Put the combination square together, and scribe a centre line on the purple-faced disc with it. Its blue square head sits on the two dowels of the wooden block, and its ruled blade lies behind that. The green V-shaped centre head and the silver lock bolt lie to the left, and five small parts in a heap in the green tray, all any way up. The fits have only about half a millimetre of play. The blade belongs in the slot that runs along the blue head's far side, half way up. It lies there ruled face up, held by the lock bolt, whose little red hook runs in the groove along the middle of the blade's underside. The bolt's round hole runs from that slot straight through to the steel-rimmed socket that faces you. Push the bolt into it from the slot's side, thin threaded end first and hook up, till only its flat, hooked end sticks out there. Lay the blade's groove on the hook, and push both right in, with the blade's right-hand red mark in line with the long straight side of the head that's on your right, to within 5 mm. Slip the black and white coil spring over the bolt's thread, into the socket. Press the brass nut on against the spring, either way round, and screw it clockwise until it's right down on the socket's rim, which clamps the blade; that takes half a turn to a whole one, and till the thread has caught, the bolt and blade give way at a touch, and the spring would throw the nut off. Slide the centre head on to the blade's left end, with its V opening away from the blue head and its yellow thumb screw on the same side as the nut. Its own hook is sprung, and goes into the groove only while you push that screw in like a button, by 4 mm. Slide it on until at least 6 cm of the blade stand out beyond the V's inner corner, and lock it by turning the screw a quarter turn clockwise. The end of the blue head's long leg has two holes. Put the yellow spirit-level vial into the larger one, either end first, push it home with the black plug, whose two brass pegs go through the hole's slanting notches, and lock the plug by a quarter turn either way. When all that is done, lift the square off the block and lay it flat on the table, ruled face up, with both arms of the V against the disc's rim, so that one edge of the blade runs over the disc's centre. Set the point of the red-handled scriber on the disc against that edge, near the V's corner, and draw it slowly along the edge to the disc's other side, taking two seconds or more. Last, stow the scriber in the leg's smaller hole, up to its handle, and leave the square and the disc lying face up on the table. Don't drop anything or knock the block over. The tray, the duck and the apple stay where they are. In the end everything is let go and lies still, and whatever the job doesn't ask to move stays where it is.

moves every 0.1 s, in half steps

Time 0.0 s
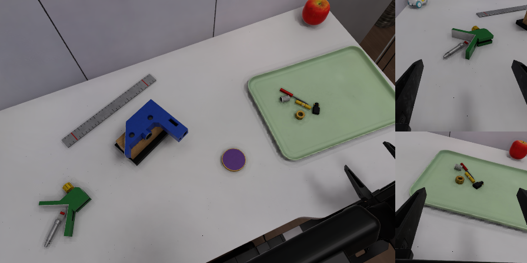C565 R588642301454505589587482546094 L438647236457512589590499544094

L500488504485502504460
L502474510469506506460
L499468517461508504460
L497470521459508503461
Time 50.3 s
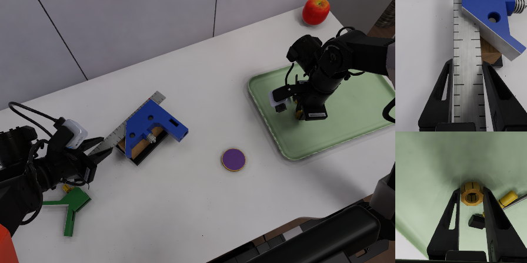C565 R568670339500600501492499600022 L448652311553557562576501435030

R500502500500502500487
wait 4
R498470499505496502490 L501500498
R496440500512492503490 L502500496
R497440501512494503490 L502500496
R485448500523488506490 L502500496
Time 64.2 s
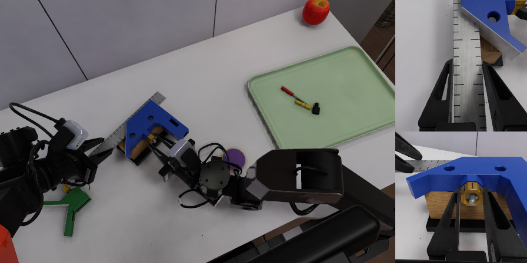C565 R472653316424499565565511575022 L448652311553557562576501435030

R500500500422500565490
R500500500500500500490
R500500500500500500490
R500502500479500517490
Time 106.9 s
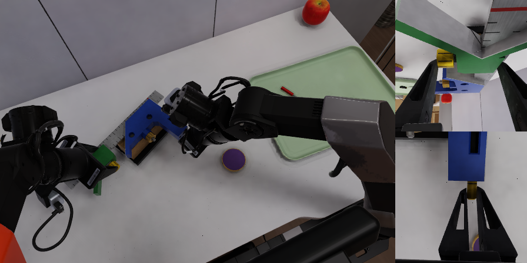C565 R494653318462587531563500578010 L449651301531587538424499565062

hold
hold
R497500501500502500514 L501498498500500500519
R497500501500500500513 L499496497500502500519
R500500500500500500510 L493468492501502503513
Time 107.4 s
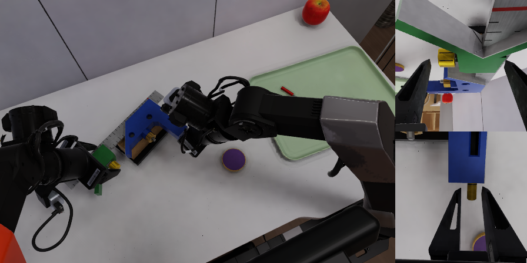C565 R494653318462587531563500578021 L449651301532587537424500565078

L487440490
L486430492502500505500
L492444494507504519500
L499460493510508531500
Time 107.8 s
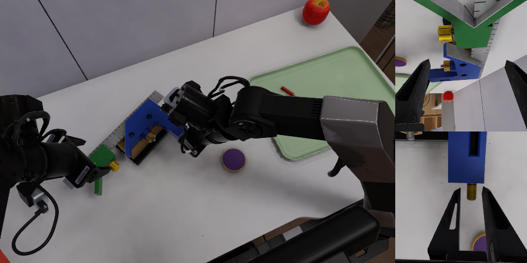C565 R494653318462587531563500578021 L447641299525589538426493567079

R521488483502502501510 L507470490510510531500
R542476466502506501510 L508476488511510529500
R552468458502506501505 L505482489509508524500
R558464465504516502500 L509488484508508526500
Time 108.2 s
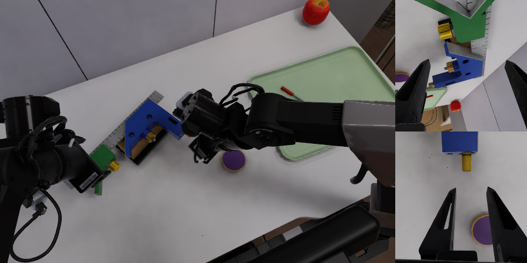C565 R502650314465587534568499573031 L448637297510590542433475570079

R569470479505528502500 L510490483509510533500
R546480486504518502500 L511490485506508520500
R548484496504516502500 L511492485508506517500
R561484506505524502500 L508498486507506523500
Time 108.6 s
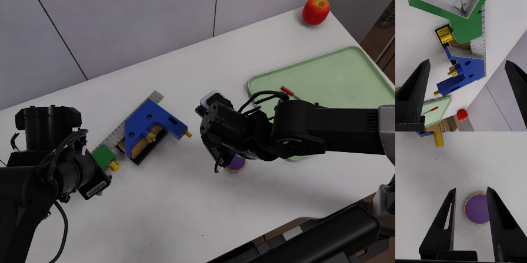C565 R512647313470586542579498561031 L450636295497589546442461572079

R567488507504522502500 L515500482505508522500
R568484509505520502500 L514500484507508523500
R574488516505522502500 L514502484506508525500
R577488520504524502500 L517504482507508523500
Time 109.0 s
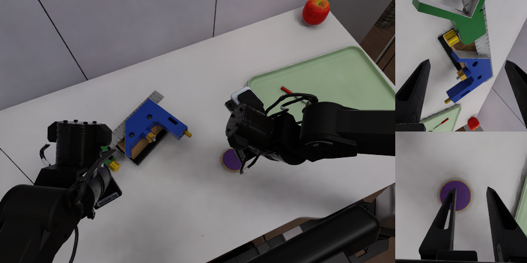C565 R526646315477584549588496548031 L453637293484585550453449572079

R547490513503514503500 L509502489505506513500
R545492512503512503500 L508504486504506515500
R560496519504518502500 L509506489506504520500
R574498525504524500500 L516510483505508522500
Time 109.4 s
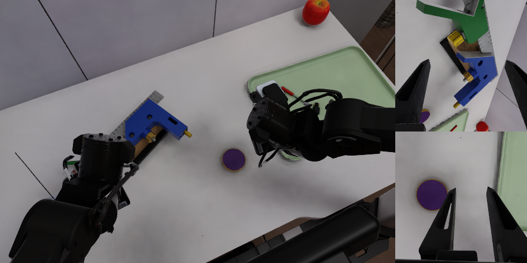C565 R537645319483583553593496537031 L455638290476581553463441572079

R546494515504514502500 L509506489504506515500
R546496515503512503500 L509508489504506515460
R558500522503518503500 L509508489506506520460
R573500527504522502500 L516512485505508522466
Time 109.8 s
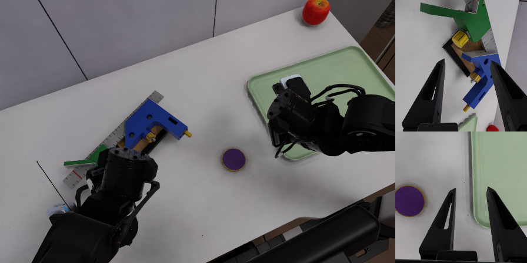C565 R548645323488582556596496526031 L457640289468575557474435571042

R573500529505522502500 L515514487506506525485
R572504531505524502500 L512516488506508525495
R572506531505524502500 L512520488504508524500
R543504517502514501500 L506512492502504514500
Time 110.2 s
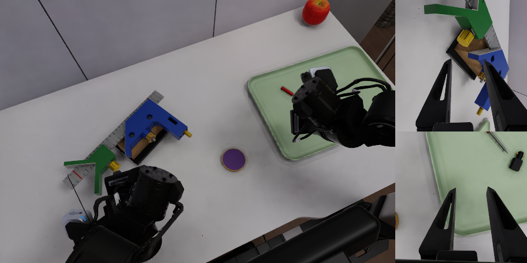C565 R561647328496581559599497510031 L459642287459567562488429569033

R542508519504516502500 L507512494501506516500
R554514527504522500500 L508514497505506522500
R562518528504524500500 L510518493504506524500
R557526530505528502500 L509522495505508528500
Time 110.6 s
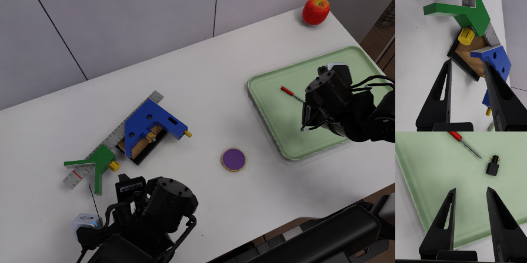C565 R571649334504579562600498496031 L461644286452557567502425566033

R556534532505534502500 L508524497507510532500
R537528519503524499500 L506520496503506521500
R520540514501518498500 L501520498502506521500
R512548517502516501500 L498516504505506527500
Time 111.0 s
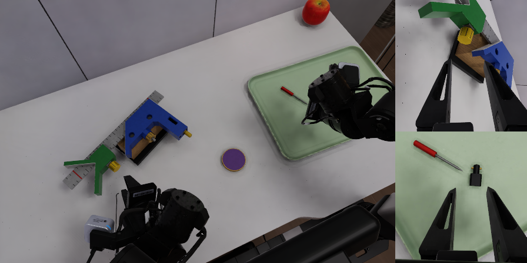C565 R577655338513577563598500479031 L462646286447545572518424562033

R513552515499514497500 L500518500504506524500
R508532506499508497500 L495520506504508526500
R504514502 L487518514507508534500
L483520514506504525500
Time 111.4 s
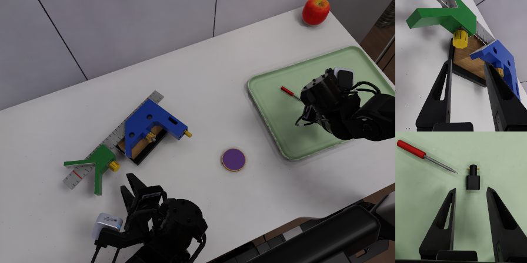C565 R578661340517577562597499475031 L461648289444531577537426556033

L483522512500500513500
L486514511500500509500
L489510510501500507500
L487510509499500506500
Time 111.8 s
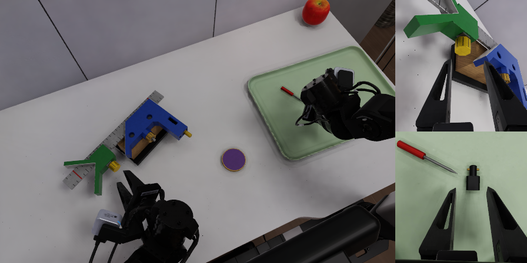C565 R578661340517577562597499475031 L459650291443526578542428555033

L489510510499500506500
L489510510501500507500
L490510507
L493508501
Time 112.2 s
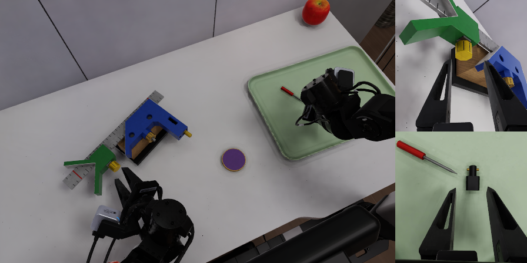C565 R579661340517577562597499475031 L457651293442524578544429554033

L496504498
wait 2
R502508501490500502500 L488508512501500503500
R504516502482498505500 L480514524502498505500
R503512503485498504500 L484516517
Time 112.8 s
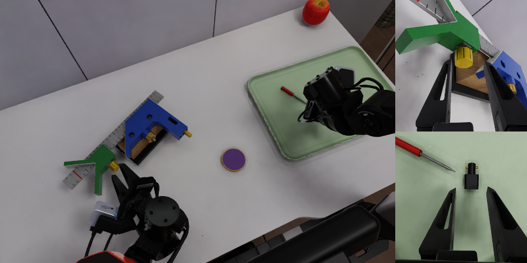C565 R579662340515581557597499475031 L455652296441522578545429554033

R505516504485498504500 L489514515
R504520502480498504500 L489508519
R505514502488500503500 L490502513
R501514503 L494502508
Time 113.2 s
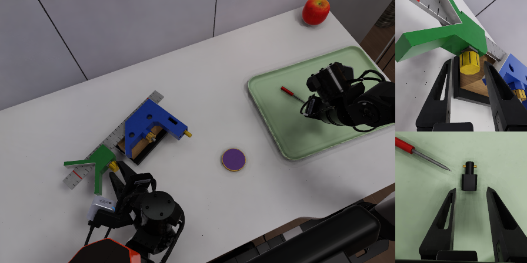C565 R580665340513586550597500476031 L453654298441522578546430555033

R499516502 L497500507
R500520500 L497500507
R502518501 L498500505
R500518500 L498500504
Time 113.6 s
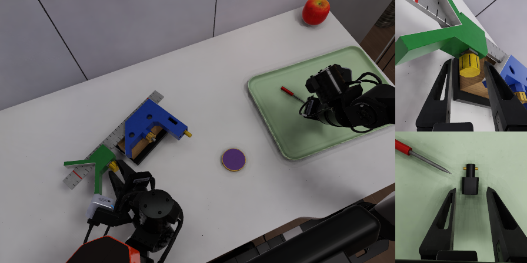C565 R580667341513586550597500476031 L452654299441522578546430555033

R499518502
R500514500
R500510500
R498506499498500499475 L499498502501500498474
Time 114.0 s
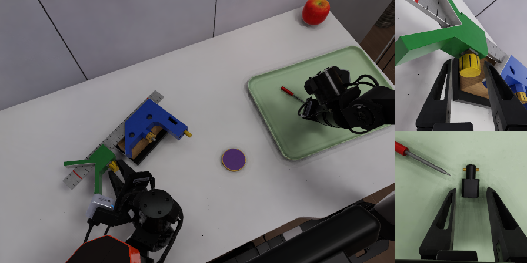C565 R580669341513586550597500475025 L452654299441522578546430555027

R498504499498500499475 L501498503501500498474
R498502499498498499487 L500498500501500498486
R498502499497498501489 L500500500500500500488
R498502499497500501489 L500500500500500500488
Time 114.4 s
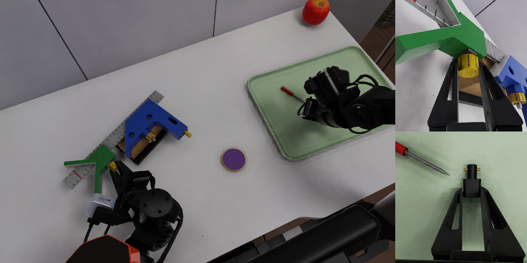C565 R580670341513586550597500476018 L452654299441522578545429554020

R498502499498500499489 L500500500500500500488
R499504497
hold
hold
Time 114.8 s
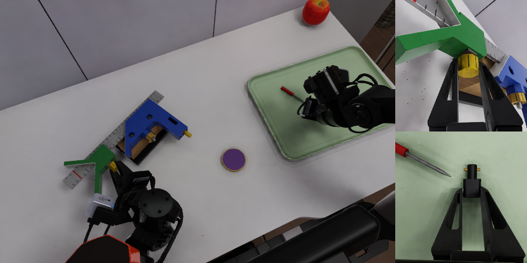C565 R580670342513586550597499476018 L452654299441522578545429554020

hold
L501500498489500510490
L501498498477500520490
L503498499471500524490
L503498499472500522490
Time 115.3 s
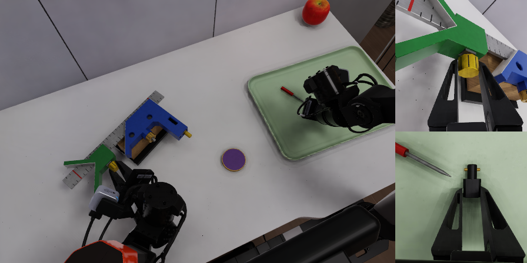C565 R580670342513586549597499476018 L452654299438526574554445564020

L503498499472500522490
L503498499472500522490
L502498501472500522490
L502502501469500523490
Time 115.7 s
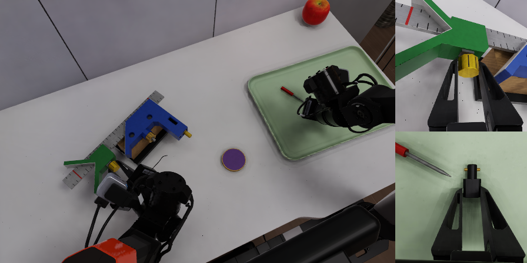C565 R580670342513586549597499476018 L452654299433530568560469573020

L502500501469500523490
L503500499471500524490
L502500501471500524490
L502500501471500524490
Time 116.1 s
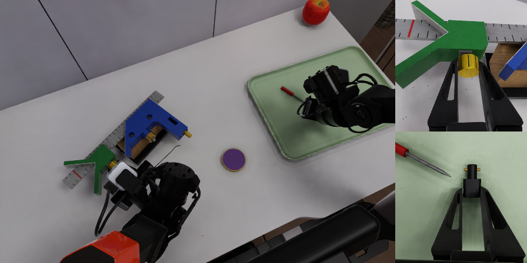C565 R580670342513586549597499476017 L452654298428532561563495577020

L502500501471500524490
L502500501471500524490
L502500501471500524490
L502500501471500524490
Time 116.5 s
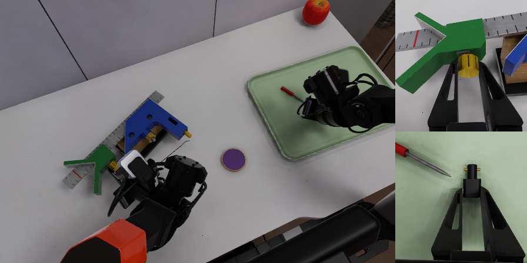C565 R580670342513586549597499476017 L452654298422532554562521576020

L502500501471498524490
L502500501471498524490
L502500501470500526490
L502500501471500524490
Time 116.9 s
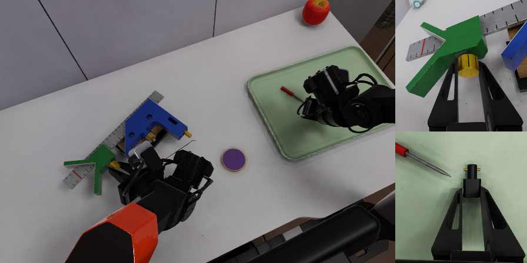C565 R580670342513586549597499476017 L452654298417529547556545570020

L502500501471500524490
L504500502470500526490
L503500503470500526490
L501502503470500528490
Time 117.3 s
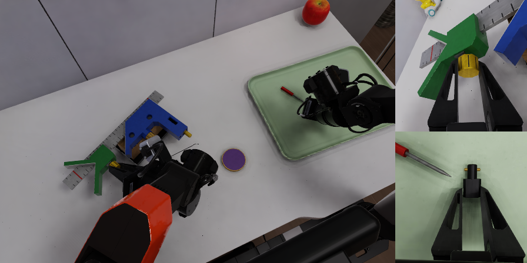C565 R580670342513586549597499476017 L452653298412525541546567558020

L503502503470500526490
L503502503470502526490
L503502503481502518490
L503502503492502507490
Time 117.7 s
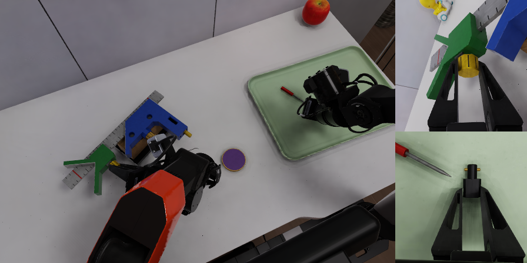C565 R580670342513586549597499476017 L452653298410519538537579549020

L500500500500500500490
hold
hold
hold
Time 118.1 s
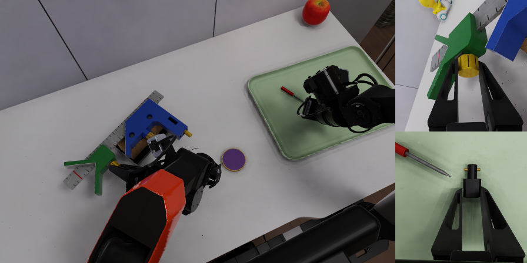C565 R580670342513586549597499476017 L452653298410520538538579548020

hold
L501498503499502502514
L501498503497502503514
L500500500500500500511
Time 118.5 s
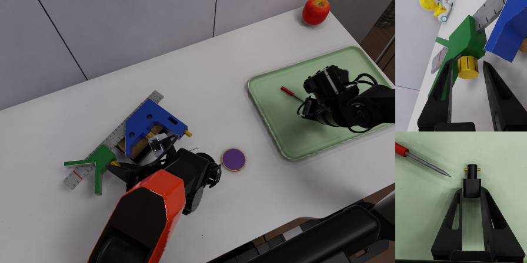C565 R580670342513586549597499476017 L452653298410519539537580548032

hold
hold
hold
R498470499501494498490 L527496488502502495506
R496440498502490495490 L554492478508506488506
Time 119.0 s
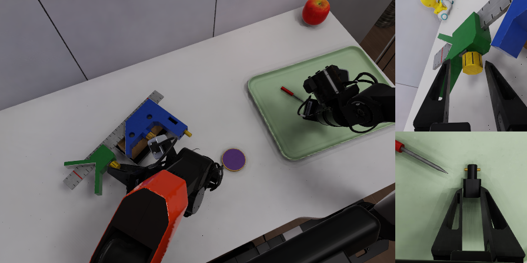C565 R581669340515587546597495478017 L454652296410520539539577550037

R492432503506490496490 L558492483504510491500
R471428502512480497490 L540492490492518488500
R459434488512470492490 L526490492483524484500
R443442476512468492490 L513474491493522477500
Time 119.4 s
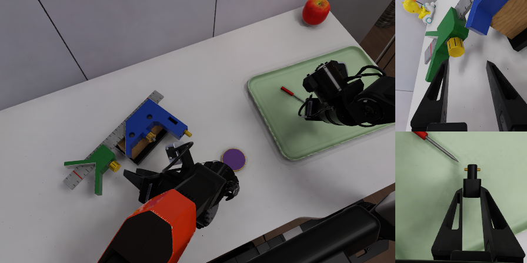C565 R577659337514585551599488493017 L462652295418531548551578536038

R436448471511470494490 L505468494495522478500
R444460474509476495490 L499476497497516483500
R444468474508480497490 L495478498497514483500
R436472471507478494490 L493482501493514481500
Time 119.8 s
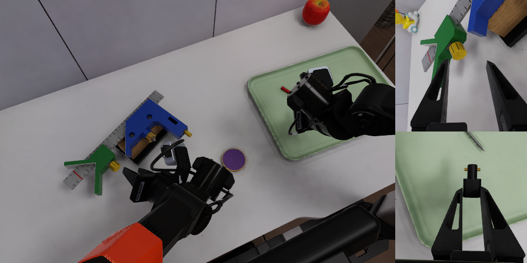C565 R567653331511582556598481508017 L463649295429544556564573523038

R427474467507476494490 L493482501495514482500
R452482480505486498490 L494482499499508488500
R452486480504486500490 L491484500499510488500
R442482473506484496490 L491488505493514486500
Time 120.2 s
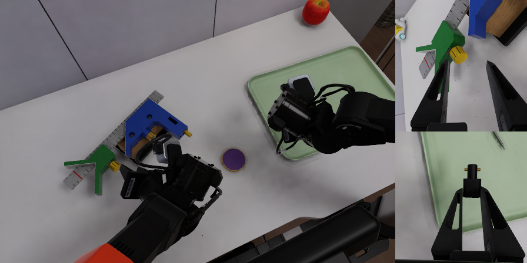C565 R557650326509581558595476519017 L463647295439553559572568513038

R426482464504478495490 L487482505495514482500
R450488479503486499490 L489484504499508488500
R449490481504486500490 L488484503499508488500
R439486474506484496490 L488488508494514484500
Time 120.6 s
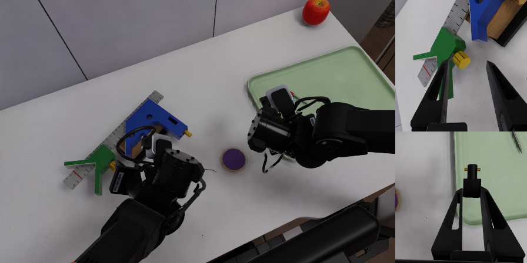C565 R547649320506579561591471529017 L461645297450561561579561503038

R424488465504478495490 L481482509495514482500
R448492479503486499490 L487484505499508488500
R447494480503486499490 L488484508499508488500
R437492474504482495490 L488486512496514485500
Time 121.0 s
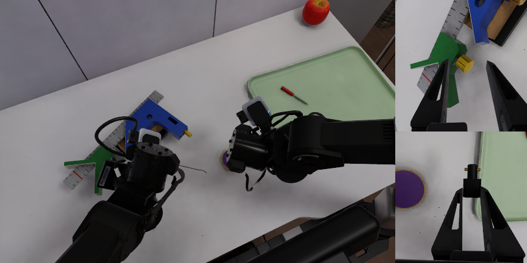C565 R537648315504578562586466538017 L459644298462569562585553493038

R421490466504478495490 L478478514498514481500
R447498480503486497490 L485480509501508487500
R446500484503484497490 L483484508501508489500
R435498479504478495490 L484488510496514485500
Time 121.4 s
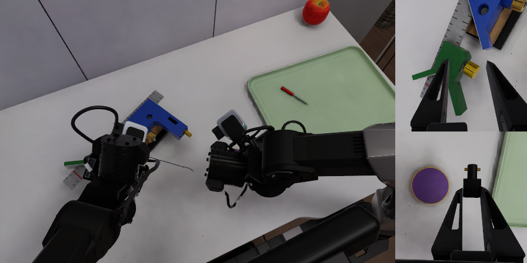C565 R527649311501577564578460548017 L456642300476573563589543484038

R423496476503476497490 L476486513497512483500
R422506482503474493490 L476486518498516479500
R419508489506472492490 L476490520497520477500
R440506492504480495490 L477494516499512484500
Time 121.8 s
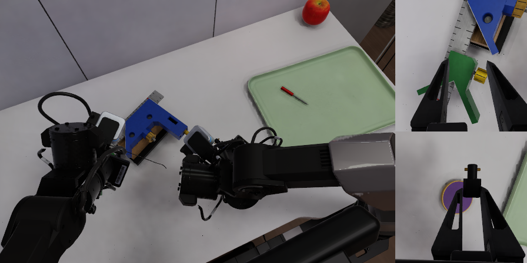C565 R513650308495576565564453560017 L452639303495576564591529472038

R446514508503484497490 L479498517497514483500
R443518524503480497490 L483502518497522479500
R454512523501488503490 L477502516498512486500
R480502515 L483508518499514484500
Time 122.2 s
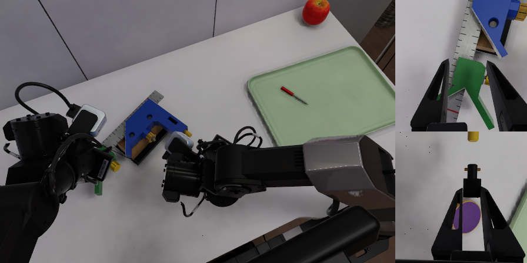C565 R505655310492575566555449566017 L450639306513577563590518460038

R489492504 L490510522499524478500
R490486502501500507490 L482518525500524476500
R493486501501500507490 L488526525500526476500
R493488501 L495532520499518484500
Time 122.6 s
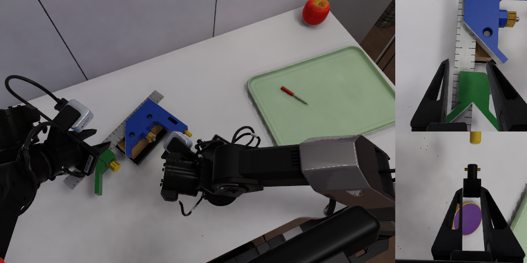C565 R505655311492575565555449566017 L449641310537572559583505444038

R493488501 L500532515497510492500
R495488502 L504524511500508496500
R497492501 L502518510502506496500
R497494501 L503516508
